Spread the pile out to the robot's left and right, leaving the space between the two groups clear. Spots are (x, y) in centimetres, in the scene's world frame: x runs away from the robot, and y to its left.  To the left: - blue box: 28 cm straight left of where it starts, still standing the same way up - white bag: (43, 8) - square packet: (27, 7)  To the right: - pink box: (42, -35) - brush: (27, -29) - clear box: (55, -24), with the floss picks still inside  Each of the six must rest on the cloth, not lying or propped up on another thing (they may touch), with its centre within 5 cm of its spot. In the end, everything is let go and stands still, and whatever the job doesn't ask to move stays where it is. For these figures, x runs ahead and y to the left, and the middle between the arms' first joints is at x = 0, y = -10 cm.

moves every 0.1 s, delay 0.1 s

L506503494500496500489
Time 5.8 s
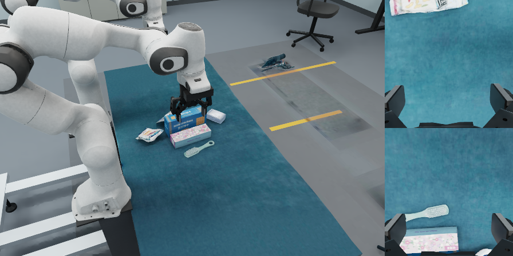C541 R499659449502600500407501463085e388575403 L455658561500600502406500465085e344574520

L511506488500492500489
L520512479500484500492
L525514475500477500500
L529516471500471500500
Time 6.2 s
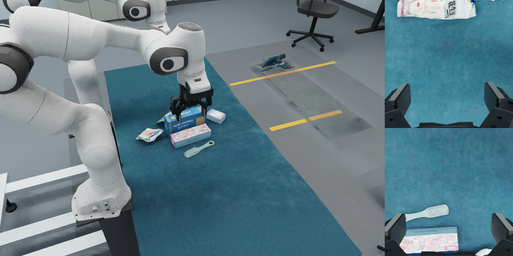C541 R499659449502600500407501463085e388575403 L462662554499600501417500444074e350572520

L531516469500466500500
L532517467500463499500
L533517467500461499500
L532517468500460500500
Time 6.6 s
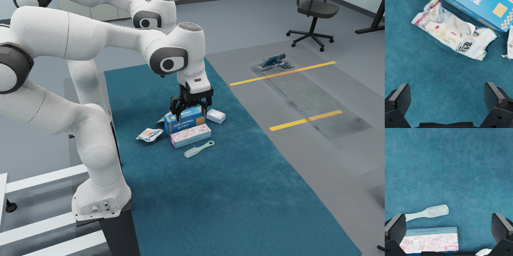C541 R499659449502600500407501463085e388575403 L474669540500600501460500408074e363569519

L532517468500460500500
L531516470500463500500
L528515472500465499500
L523512478500470500500
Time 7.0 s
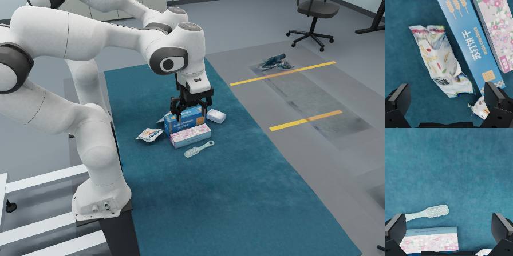C541 R499659449502600500407501463085e388575403 L486676527500600500517500402074e375568520

L519510482500475500500
L513506488501482500500
L510504492501489500500
L504502496500495500500
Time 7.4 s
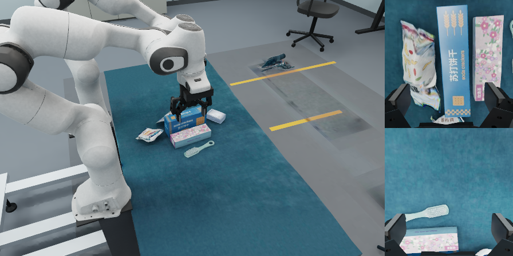C541 R499659449502600500407501463085e388575403 L492679521500600500544500410074e383568522

L502501500
hold
hold
hold
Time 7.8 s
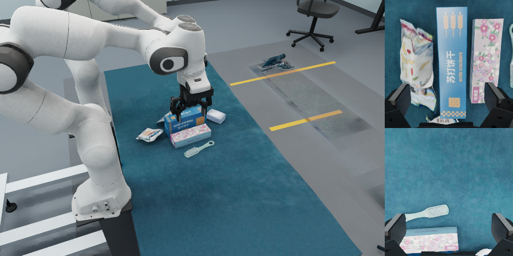C541 R499659449502600500407501463085e388575403 L492679521500600500545500411074e385568523

hold
L500513498
L499525496
L498544493
L499551493
L500551496
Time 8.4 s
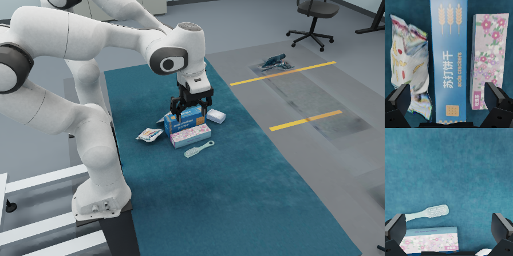C541 R499659449502600500407501463085e388575403 L491695518499600499545500411074e392569527

L502545499
L502535501
L502530501
L502521501
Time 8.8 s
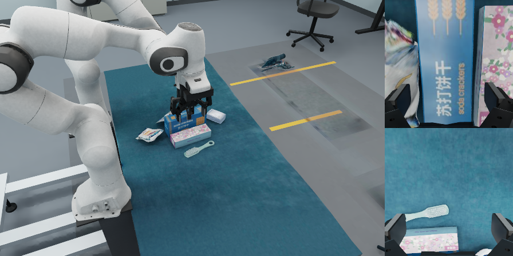C541 R499659449502600500407501463085e388575403 L491711518499600499545500411074e404572535

L502515500
L502505500501501500460
L501500500501500500460
R500504506500497500495 L501498500500500500460
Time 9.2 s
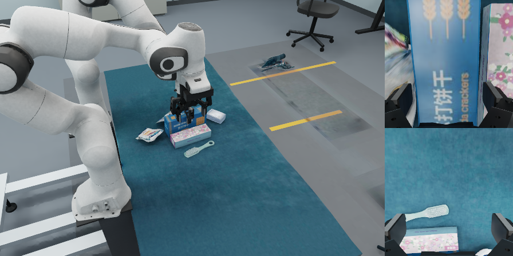C541 R499659449502600500407501463085e389575403 L491715518500600500545500410061e408573537

R500508511500495500495 L500498500500500500460
R500514520500490500500 L500485500500500500460
R501516523500485500500 L499472500500500500460
R501519529500480500500 L499450500501500500460
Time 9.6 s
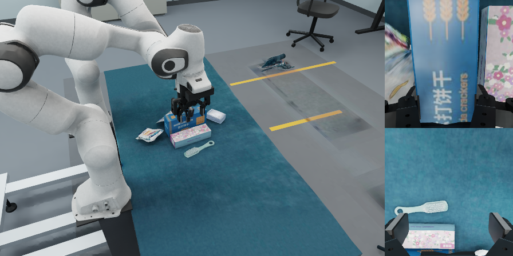C541 R498663456502600500414501449080e393573403 L492709518500600499545499410041e403571534

R501522531500477501500 L498441499501500501460
R501524534500474501500 L493443514500500501460
R502523534500472500500 L488450530499500501460
R502522534500470500500 L480474551
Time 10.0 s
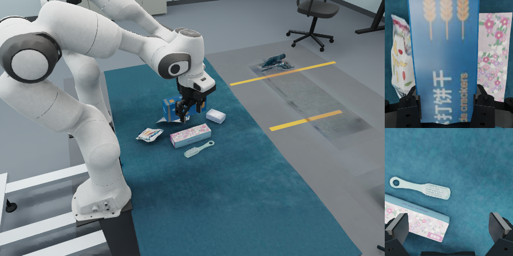C541 R498673469501600500440501420080e405569406 L489686524500600501545501411041e386568523

R502522533500469500500 L477490558
R503523533500469501500 L475504559
R503523533500469501500 L477505559
R502522533500470501500 L478514556
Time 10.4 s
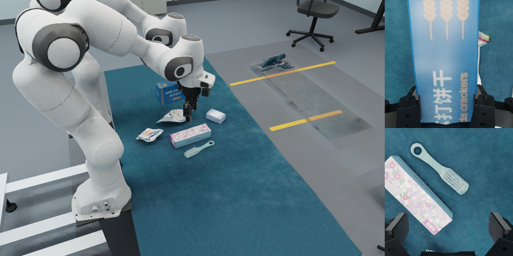C541 R499683483501600500485500401080e417567413 L479685549500600500545500411041e379567522

R502521532500471500500 L479524555
R502518527500474500500 L481535551
R502517524500476500500 L484537549
R502513519500480500500 L486532541
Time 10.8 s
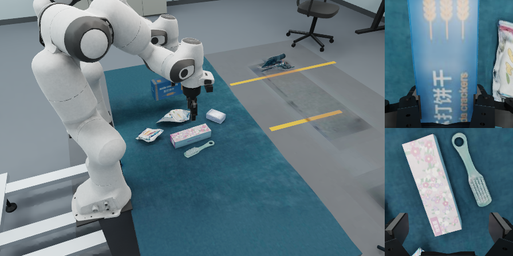C541 R499691495501600500526500403080e427567422 L470698571500600500545500411041e383567529

R502512517500483500500 L488527536
R502508511500488500500 L493518524
R501506508500493500500 L496513517
R500502504500497500500 L499504507
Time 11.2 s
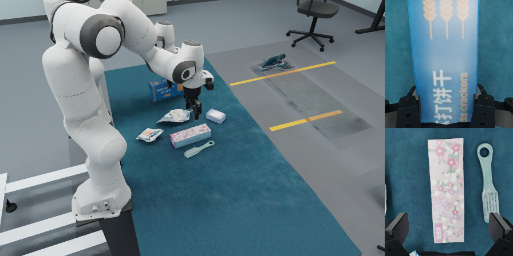C541 R499694500501600500543500410080e432568427 L466707582500600500545500411041e390568537

R500501502 L501500503
L501498501
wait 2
R500513500 L501507501
R499524500 L501516500
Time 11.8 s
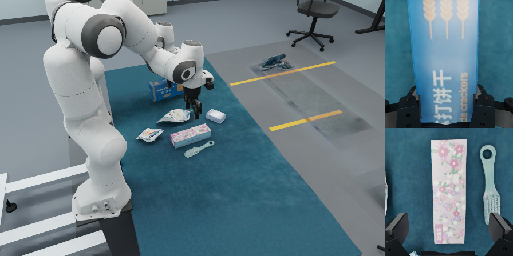C541 R499696501500600500544500410080e434569429 L466708583500600500544500410041e392568539

R498541499 L501519501
R498548499 L501514502
R499547500 L500505502501500500534
R500542501 L500502501500500500534
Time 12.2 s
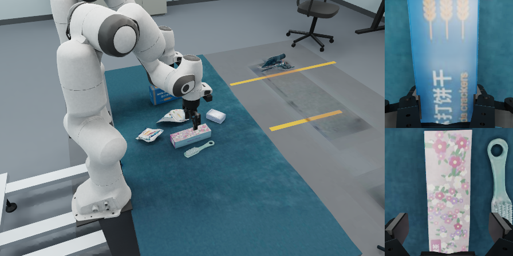C541 R498715500500600500544500410080e441572437 L466714583499600500544500410041e395569543

R501532501 L501501500500500500534
R501527501 L501499500500500499526
R501519501 L500488500500500500528
R500513501 L500478499500500500519
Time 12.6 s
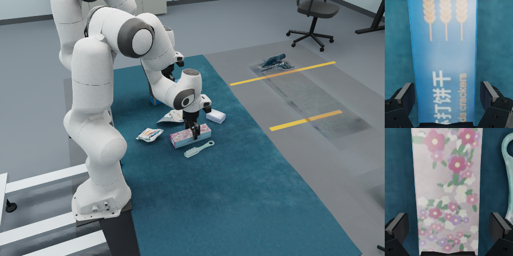C541 R498727500500600500544500410080e448576444 L466712584500600500544500410074e393569540

R500504500500499500460 L503467487500500500510
R500500500500499500460 L507464476
R501498500500500500460 L511473458
R500497500500500500460 L514482450
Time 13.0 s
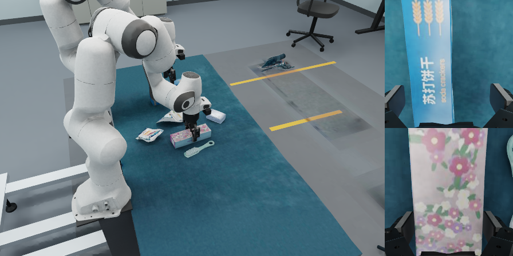C541 R498728500500600500544500410058e449577445 L469698575500600501544501410085e385567531

R500484499500500500460 L516491445
R500473499500500500460 L516491447
R510471478500500500460 L515490450
R519480457499500501460 L516490450
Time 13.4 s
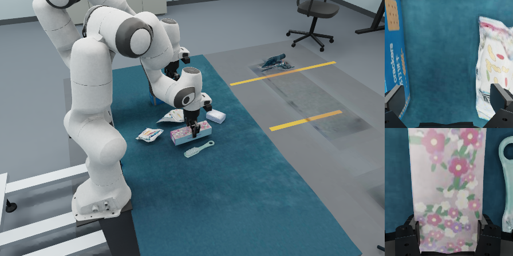C541 R500719499501600500544500410047e447574440 L476694552500600501544500410085e381567524

R527496441500500501460 L513492459
R527501443 L511494467
R525504447 L507497478
R526503446 L505498483
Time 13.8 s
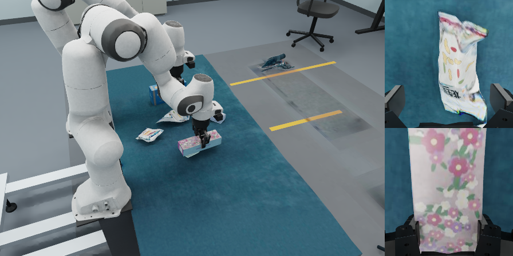C541 R511719474500600500544500410047e446572432 L481691537500600501544501410085e380567521

R524502453 L502500492
R519502461 L501500498
R512502476
R509501483
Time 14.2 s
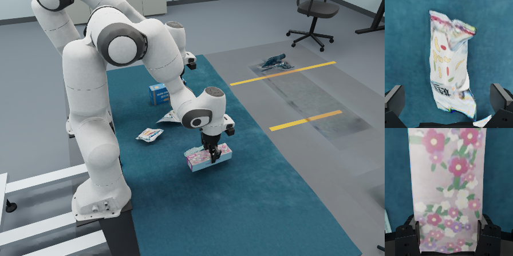C541 R519720456500600500544500410047e448572428 L481690535500600501544501410085e380567521

R505500494
R502500499
hold
hold
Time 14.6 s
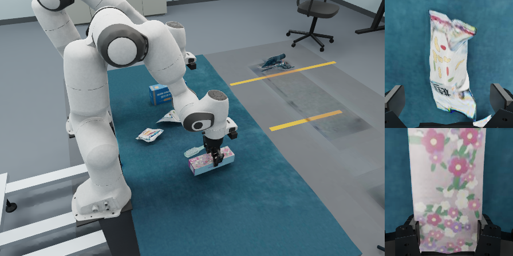C541 R521720454500600500544500410047e450572428 L481690535500600500544500410085e381567522

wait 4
R500508500 L500514500
R500516500 L499527500500501500500
R500519500 L500546501
R501514500 L501553502500501499500
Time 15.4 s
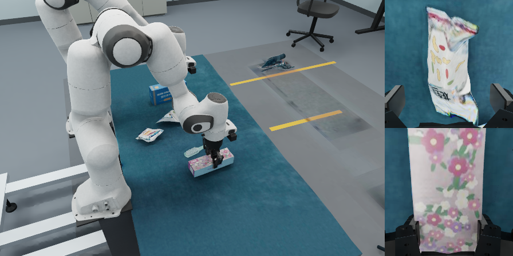C541 R520726455500600500544500410047e452574430 L481701535499600500544500410085e388568527

R501505500500500499533 L502553501
R500502499500500500533 L502547501
R500500499500500500533 L501536501
R500498500500500500525 L501530500
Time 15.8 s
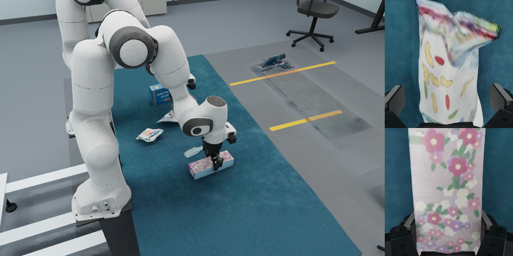C541 R521727455500600500544500410063e454574430 L481721535500600499543499410085e404572539

R500485500500500500517 L502521500
R499474500499500500508 L502515499
R494463515498499503500 L502505500501501500460
R489463531497498505500 L501500500501501500460
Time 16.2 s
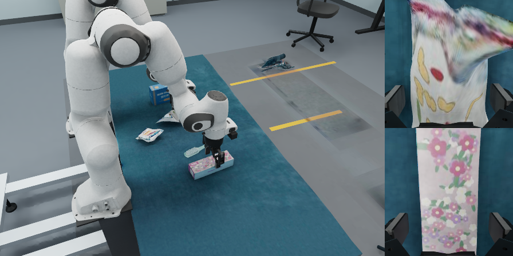C541 R520717456500600500545500411080e449572429 L481728535500600500543500410082e412575544

R487471549494496509500 L500497499501500500460
R488478552492495512500 L499497500500500500460
R491486545491495514474 L499486500500500500460
R494488538492496513474 L500473500500501499460
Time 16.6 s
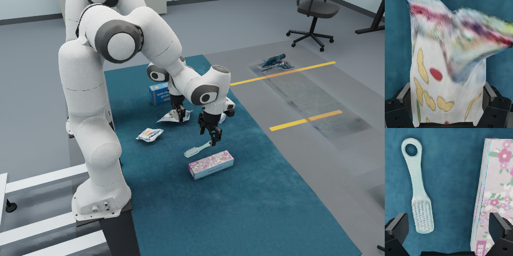C541 R515707478484598490552499414076e446572432 L481726535499600499543500410063e410574543

R496491524494497510478 L505473523501501500460
R497493517496498507487 L510484544500500500460
R498498506498499503500 L514501554
L514507545
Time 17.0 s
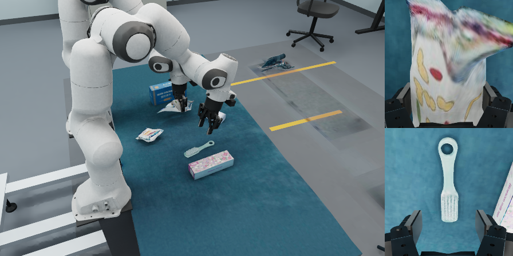C541 R513704486474595483555500416054e451575437 L485718552500600500543500410063e405572543

R500501498 L509505525
R500500498 L508501518
R501500498 L502500509
R500500498 L501500502
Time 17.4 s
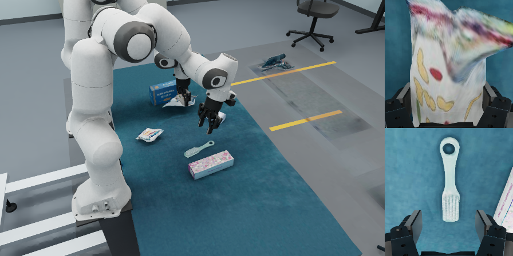C541 R513704486474595483555500416054e451575438 L488720560500600500543500410063e408575548

hold
hold
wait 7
R494512496 L500509499
R488525492 L500517499
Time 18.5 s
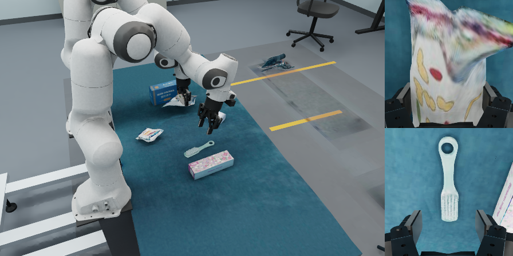C541 R512705485474595483555500416054e451575438 L488720560500600500543500410063e409575549

R483539488 L501520500
R483543489 L502515502
R487538492 L502506502501500500522
R490532495 L502503500500500500522
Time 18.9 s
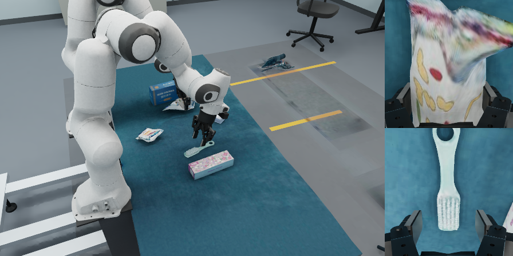C541 R505722480474595483555500416054e454577440 L488726560500600500543500410063e413577552

R495522497 L501500500500500500522
R497516498 L501499501500500500516
R499508499500500500460 L501486501500500500507
R500503500500500500460 L500474500
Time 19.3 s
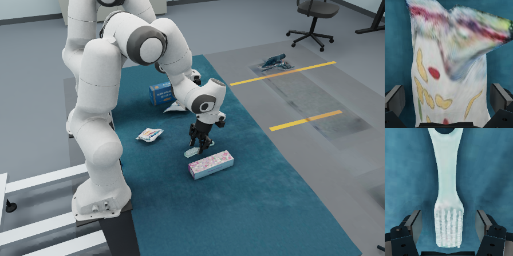C541 R503729479475595483555500416051e457580442 L488725559500600500543500410085e410576549

R500500501500500500460 L496457494
R500499501500500500460 L493450488499499501500
R500486500500500500467 L484462467498496503500
R500473499500500501470 L478478451498493504500
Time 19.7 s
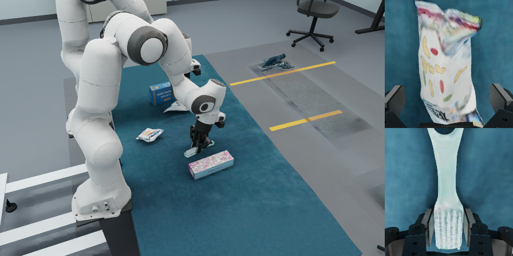C541 R503728479475595483555499416030e455578441 L486706554498600500545501411085e399570538

R482471483500500501470 L474496440497490505500
R465481467500500500470 L475499443497488505500
R452498455 L475499445497487507500
R454503457 L475499443497486507500
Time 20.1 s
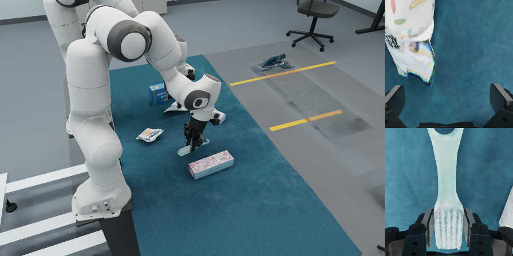C541 R491719468475595482555499416030e445572433 L474705529490599496560503420085e390568527

R462504464 L475499442497486507500
R468503469 L476499444497486506500
R479501479 L480499453497488506500
R486501485 L483499460497490505500
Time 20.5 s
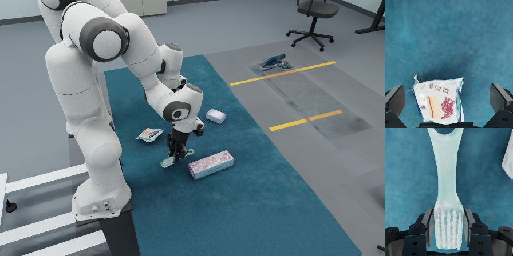C541 R477721455475595483555499416030e435568425 L464705506482598489574507433085e385568522

R496500494 L489499473498492504500
R500500498 L493500480498495503500
L497499491
L500500497
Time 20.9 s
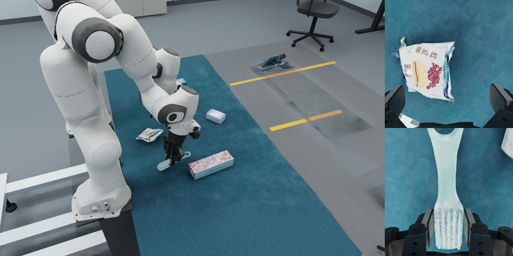C541 R475721453475595483555499416030e433568424 L460705498478597486579509440085e384568520

hold
hold
R500508499 L494513501
R500516499 L486526502500499500500
R500519500 L477540504500498499500
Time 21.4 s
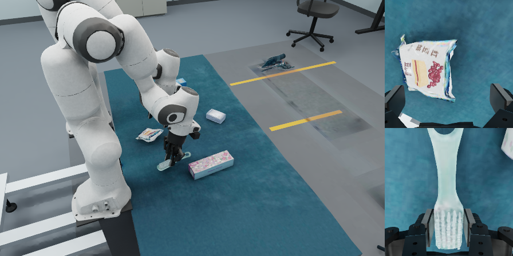C541 R475724453475595483555499416030e435568425 L457710499478596486579510440085e387568521

R501515500 L475544504
R502506501500500500524 L478538503
R501503500500500500524 L483532502
R501500500500500500524 L489521502
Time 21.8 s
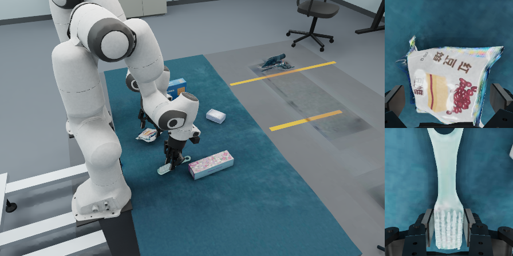C541 R476728453475595483555499416037e440569428 L447725500479597485580509441085e397569526

R501499500500500500517 L491516502
R504490504500500500534 L497506502500499500460
R507481507500500500526 L500500500500499500460
R516478522500503500525 L501497500500500500460
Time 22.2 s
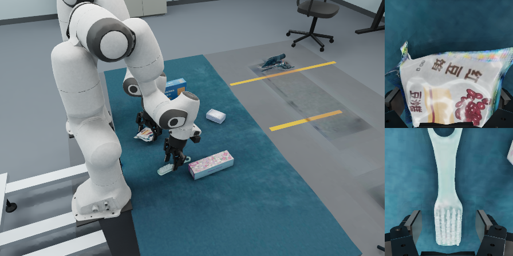C541 R478724454475595483555499416063e439569428 L445729501479597485581509442073e402571528

R521483534500506499517 L500498499500500500460
R525490545500509498508 L500486500500500500460
R526492547500511498500 L500473500500500500460
R527492547500514497500 L499472523500504500460
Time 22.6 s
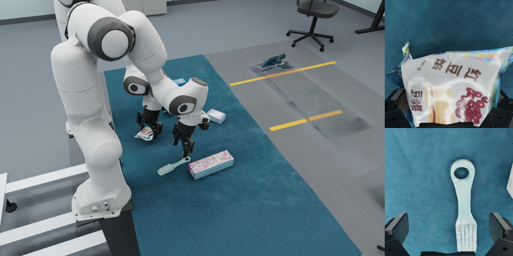C541 R488718471477596487544498410080e440570430 L446724501479597486581509442072e396569526

R528492548499517496500 L497483545499507500490
R527492548499519495500 L496499564498510501490
R526492548500520495500 L498504564499514500490
R527492547500521495500 L499504553500515500490
